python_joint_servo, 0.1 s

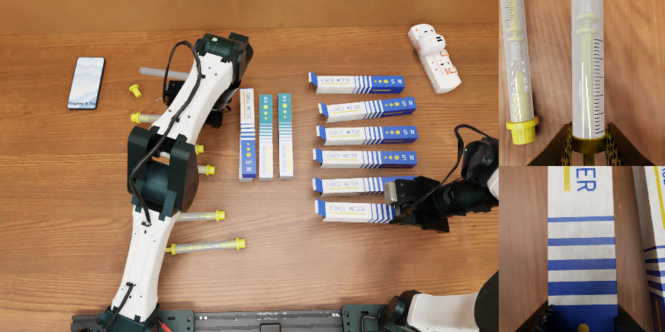R joints -26 92 53 -66 -26 -116, 211 -272 75, -2 51 -86, 100 -5 -5, 31. L joints -21 148 136 -87 -24 -107, 453 146 56, 0 43 -90, 99 -10 -4, 21. Camera 68 26 801, 34 0 -94, -3 -100 -1
right.servo_j([-0.457, 1.613, 0.929, -1.157, -0.456, -2.032])
right.gripper.move(0.031)
left.servo_j([-0.372, 2.590, 2.370, -1.517, -0.411, -1.867])
left.gripper.move(0.021)

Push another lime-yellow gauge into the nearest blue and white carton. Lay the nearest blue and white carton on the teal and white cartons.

right.servo_j([-0.438, 1.517, 1.094, -1.343, -0.464, -1.991])
right.gripper.move(0.029)
left.servo_j([-0.380, 2.384, 2.307, -1.521, -0.435, -1.632])
left.gripper.move(0.000)
